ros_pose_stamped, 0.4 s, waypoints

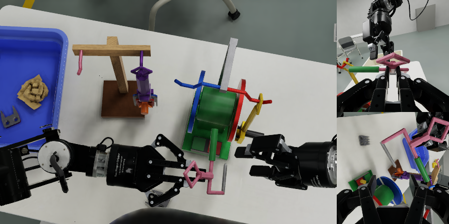R 290 -67 298, -1 78 -63, 23 62 75, 62. L 237 17 319, 15 -99 -7, -97 -13 -22, 14. Camera 78 32 1034, 35 9 -93, 25 -97 0
right_pose: {position: {x: 0.2901, y: -0.0671, z: 0.2976}, orientation: {x: -0.104, y: -0.897, z: -0.426, w: 0.054}}
right_gripper: {position: 0.0621}
left_pose: {position: {x: 0.2375, y: 0.0170, z: 0.3186}, orientation: {x: 0.499, y: -0.537, z: 0.561, w: 0.384}}
left_gripper: {position: 0.0135}

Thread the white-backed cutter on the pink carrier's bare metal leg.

right_pose: {position: {x: 0.3102, y: -0.0508, z: 0.2360}, orientation: {x: -0.337, y: -0.847, z: -0.396, w: 0.110}}
right_gripper: {position: 0.0619}
left_pose: {position: {x: 0.2487, y: 0.0200, z: 0.3251}, orientation: {x: 0.499, y: -0.540, z: 0.558, w: 0.384}}
left_gripper: {position: 0.0000}
